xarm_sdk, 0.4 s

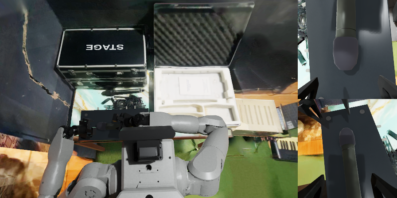R 307 180 210, 11 72 -69, 98 -21 -6, 65. L 303 363 140, 24 -45 -86, -94 10 -32, 82. Camera 51 -14 1364, 34 0 -94, -5 -100 -1
right.set_servo_cartesian([307.5, 179.8, 209.9, -174.7, -46.1, 74.1])
right.set_gripper_position(612)
left.set_servo_cartesian([303.3, 362.8, 139.7, -159.5, -23.8, -104.5])
left.set_gripper_position(776)

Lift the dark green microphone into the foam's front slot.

right.set_servo_cartesian([299.7, 160.9, 139.2, -184.9, -27.3, 86.2])
right.set_gripper_position(611)
left.set_servo_cartesian([302.4, 361.1, 138.5, -159.7, -23.9, -104.6])
left.set_gripper_position(769)
